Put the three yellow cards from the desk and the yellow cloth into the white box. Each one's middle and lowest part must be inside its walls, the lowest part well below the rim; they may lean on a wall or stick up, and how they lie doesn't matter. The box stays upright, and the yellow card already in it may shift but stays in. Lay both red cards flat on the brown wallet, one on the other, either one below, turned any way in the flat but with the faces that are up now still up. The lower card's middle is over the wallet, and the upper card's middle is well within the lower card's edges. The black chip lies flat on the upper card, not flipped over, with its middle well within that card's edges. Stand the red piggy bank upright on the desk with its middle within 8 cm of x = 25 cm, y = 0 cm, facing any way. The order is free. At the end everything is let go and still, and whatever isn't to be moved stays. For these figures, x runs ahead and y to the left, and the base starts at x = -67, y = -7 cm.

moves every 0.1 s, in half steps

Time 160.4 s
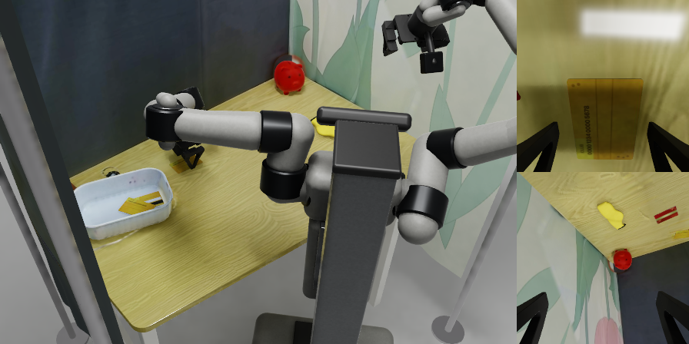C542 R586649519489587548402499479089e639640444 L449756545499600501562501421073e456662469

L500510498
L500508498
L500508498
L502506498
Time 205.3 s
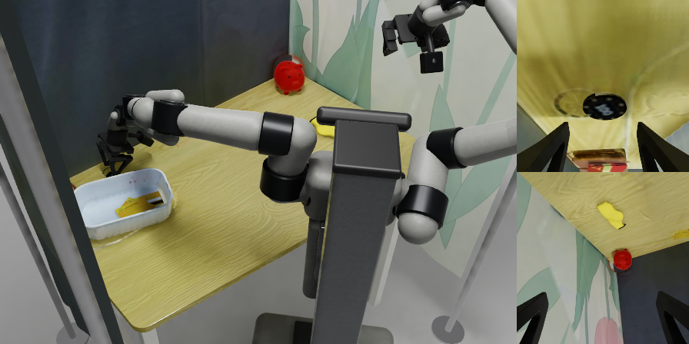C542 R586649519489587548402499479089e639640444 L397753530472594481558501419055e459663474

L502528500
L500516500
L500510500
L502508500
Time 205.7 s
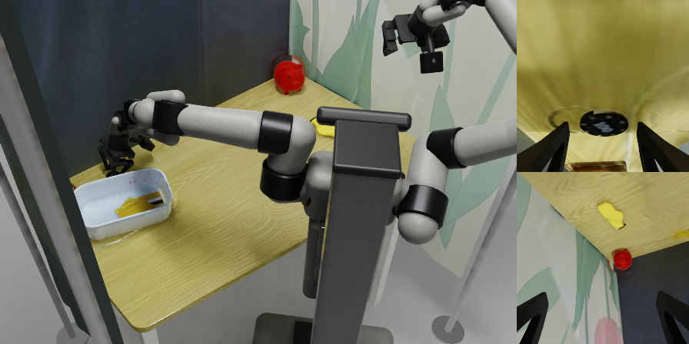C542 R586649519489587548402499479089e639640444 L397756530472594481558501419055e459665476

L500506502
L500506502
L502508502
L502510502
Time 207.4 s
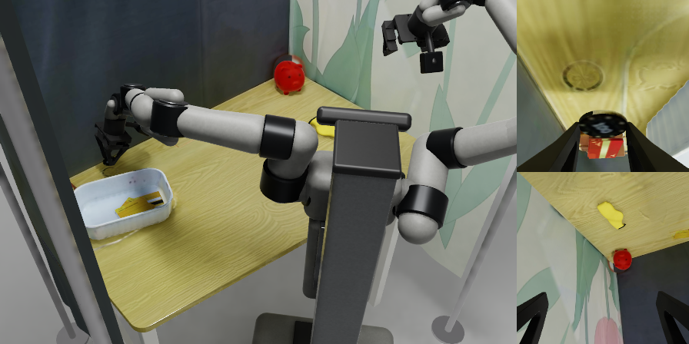C542 R586649519489587548402499479089e639640444 L397743530473594481560501420038e459660470

L504486499
L504502497
L503502495
L503502495
L503502495
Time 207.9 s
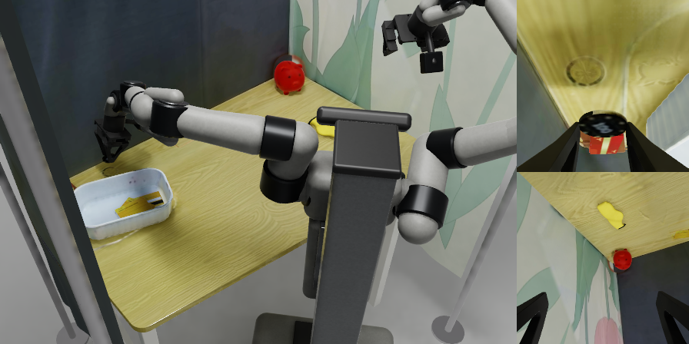C542 R586649519489587548402499479089e639640444 L398740530473594482559502419038e459660469

L501502496
hold
hold
hold
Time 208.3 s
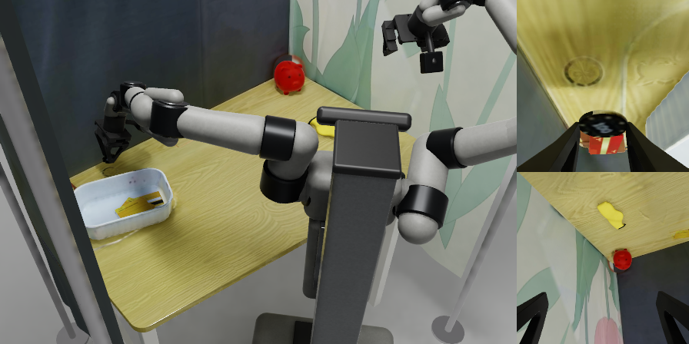C542 R586649519489587548402499479089e639640444 L398740530473594481559501419038e459660468

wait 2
L485494478
L467488454
L449482440500494502490
L444478445502494502490
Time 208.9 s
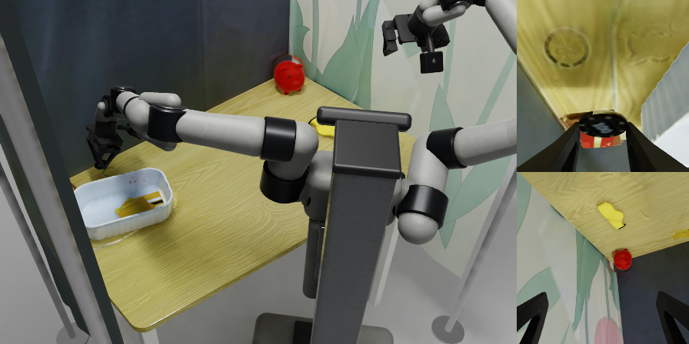C542 R586649519489587548402499479089e639640444 L392740522473594480558500419038e459660465

L441480452
L437482452502494502490
L434490459502494502490
L432500465
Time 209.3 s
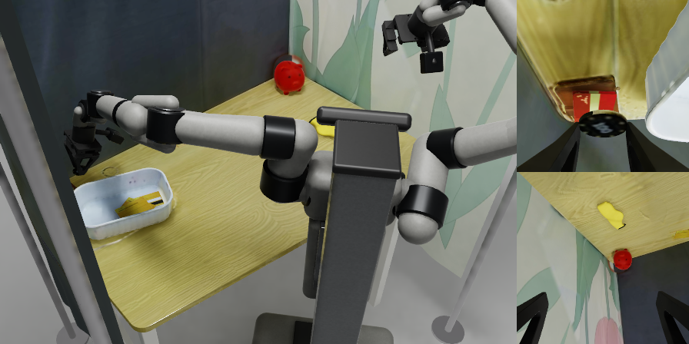C542 R586649519489587548402499479089e639640444 L382737514473594480559500420038e458660464

L435512471502496502490
L436522475
L452540489500498500490
L464556491
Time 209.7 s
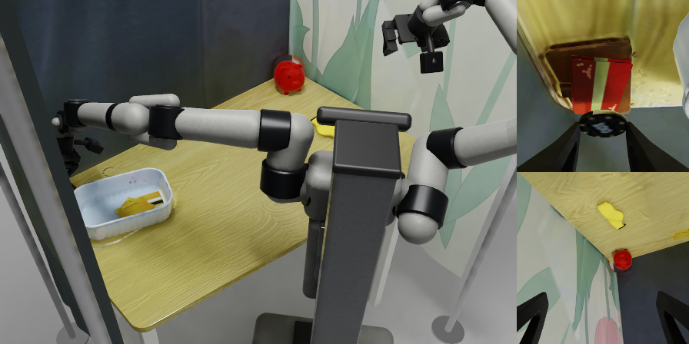C542 R586649519489587548402499479089e639640444 L368742506473594479562500421038e457666474

L484554498
L494542503
L499524508
L497514508
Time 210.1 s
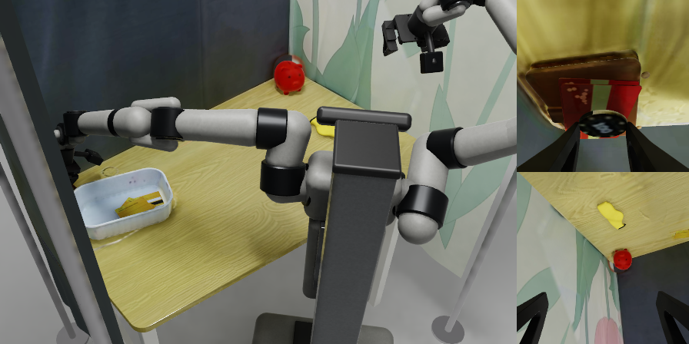C542 R586649519489587548402499479089e639640444 L367750505473594478561499421038e456671479

L497508508
L497504510
L498498512506498501514
L499494510506498501510
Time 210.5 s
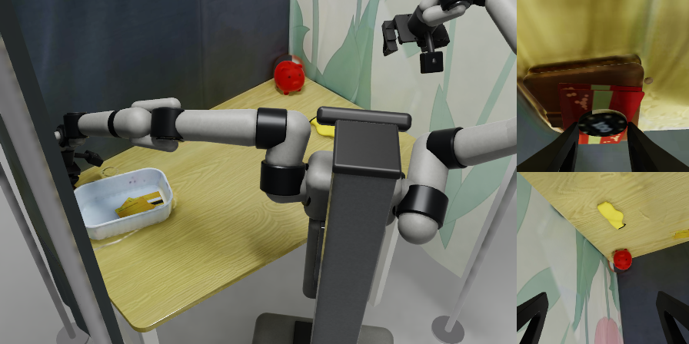C542 R586649519489587548402499479089e639640444 L367751505473594478561499421043e456672479

L499486508504498501507
L499478508
L499460506
L500444502
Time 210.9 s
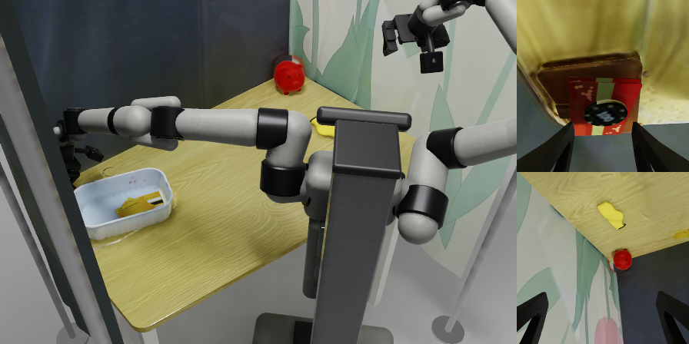C542 R586649519489587548402499479089e639640444 L367748507474594479561500421047e456670479

L506430503
L513428504
L509452507
L499480506
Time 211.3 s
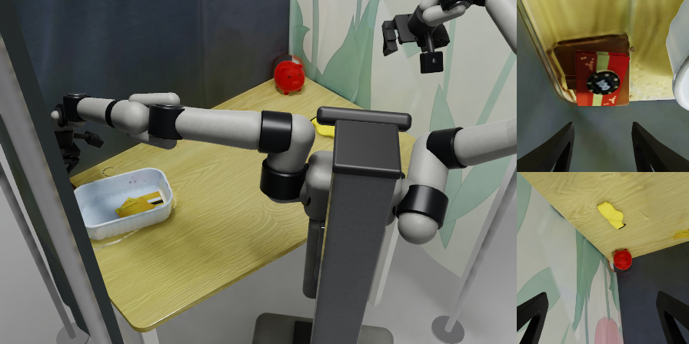C542 R586649519489587548402499479089e639640444 L369736507473594480561501421047e457664472

L496498499
L498498500
L498496502
L498496502
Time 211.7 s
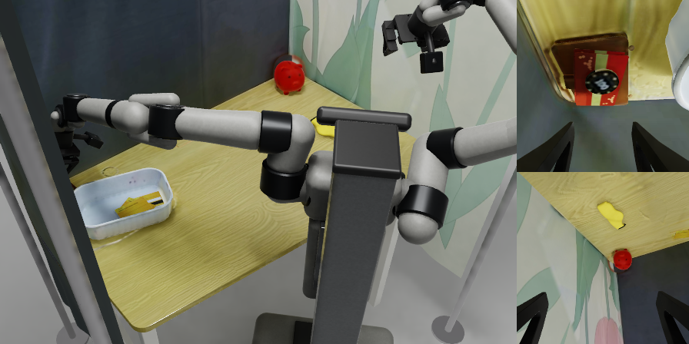C542 R586649519489587548402499479089e639640444 L369736507473594480562501421047e457664472

hold
hold
hold
hold
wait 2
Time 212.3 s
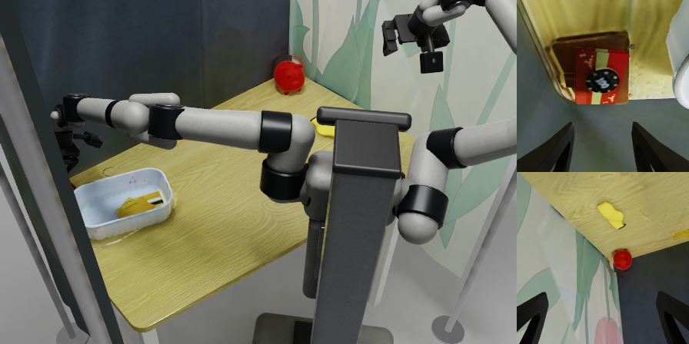C542 R586649519489587548402499479089e639640444 L369736507473594480562501422047e457663471

L526500511500502500519
L554500523500504500519
L570498537502508498511
L566492535504508499500
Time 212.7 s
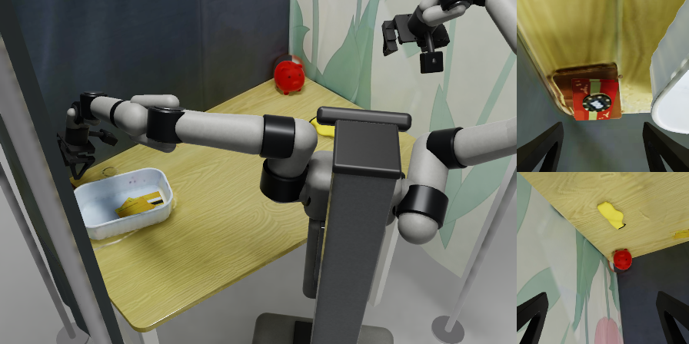C542 R586649519489587548402499479089e639640444 L379736512472594480559501420065e458660464

L563494532
L562496536502506500500
L561496544500508500500
L559498544500506498500
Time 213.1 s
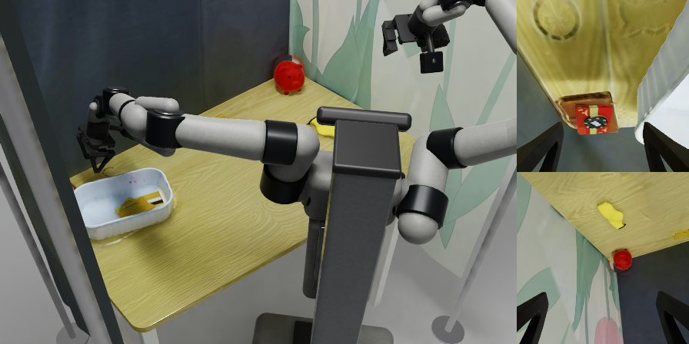C542 R586649519489587548402499479089e639640444 L391736519472594482557501418065e459659460

L557500546500506500500
L560502554500508500500
L562504554500508498500
L560502552500508498500
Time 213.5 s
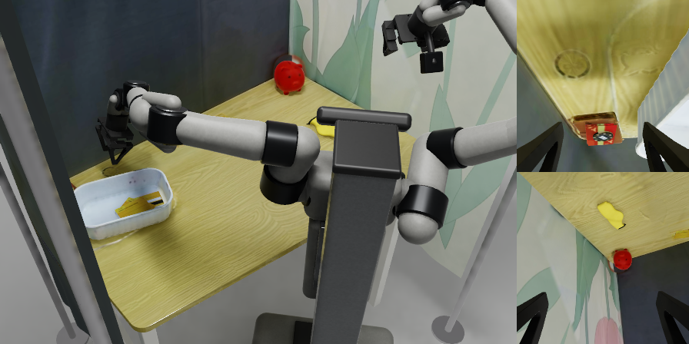C542 R586649519489587548402499479089e639640444 L401736528470594483554502416065e459658462

L562504552500508498500
L564506554500506498500
L566506553500506498500
L566506553500508498500
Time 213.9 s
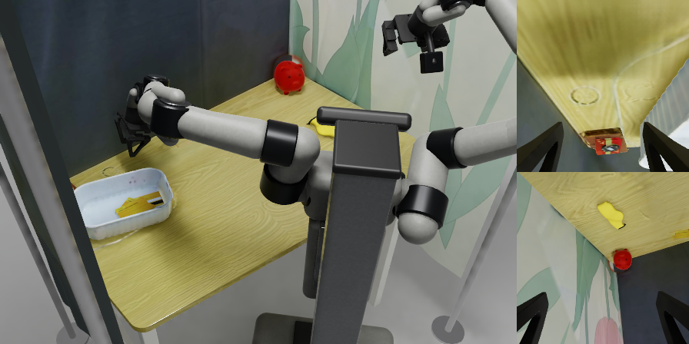C542 R586649519489587548402499479089e639640444 L411737536469594483551502414065e460658466

L566506553500508498500
L564506554499508496500
L566506553499508496500
L564508552500506498500
